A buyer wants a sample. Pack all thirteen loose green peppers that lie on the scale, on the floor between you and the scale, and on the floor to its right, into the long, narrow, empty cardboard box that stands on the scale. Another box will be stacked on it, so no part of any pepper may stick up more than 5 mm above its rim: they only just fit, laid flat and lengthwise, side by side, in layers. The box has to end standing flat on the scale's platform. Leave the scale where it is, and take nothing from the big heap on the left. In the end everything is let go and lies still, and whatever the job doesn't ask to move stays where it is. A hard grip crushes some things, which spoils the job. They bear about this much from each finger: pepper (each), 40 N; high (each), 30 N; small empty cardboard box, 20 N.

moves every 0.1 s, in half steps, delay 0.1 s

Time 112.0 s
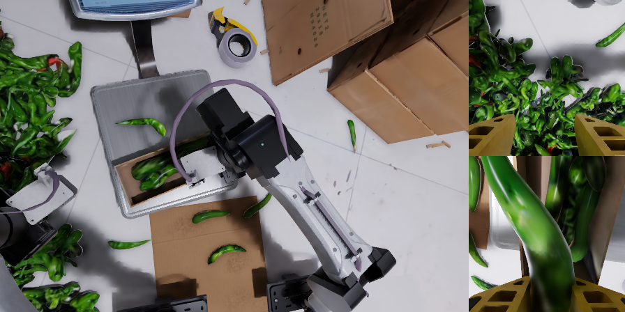C574 R532657268497600503456496590022 L447649235500600499574499433044

R428542509502508498500
R451570503493508491500
R477594503486508484500
R501604506486510484500
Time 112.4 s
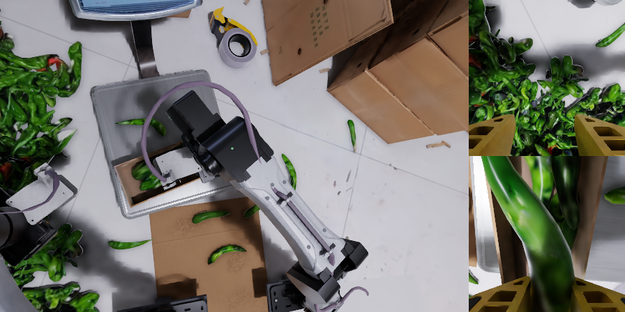C574 R521660268496600504456494590022 L447649235500600499574499433044

R507600507492510489500
R512582504495508491500
R519578495494506489500
R519566497493506491500
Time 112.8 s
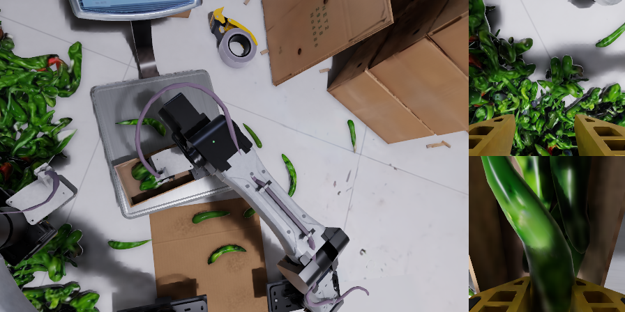C574 R520671269498600501457498590022 L447649235500600499574499433044

R519558497495506491500
R517552496495506491500
R519550497495506491500
R519542497495506491514
